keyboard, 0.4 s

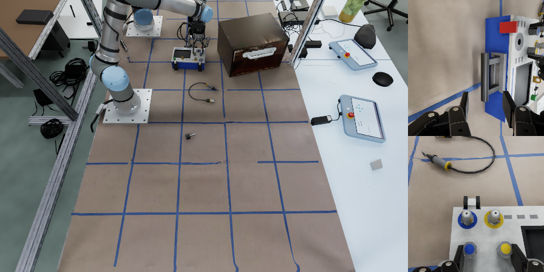R -42 926 1130, -6 80 -59, -100 -1 7, 56. L -90 907 1301, -4 71 -71, -5 -71 -71, 43. Camera 1006, 0 87 49, 100 0 0

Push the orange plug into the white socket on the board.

R> x40 L> x1
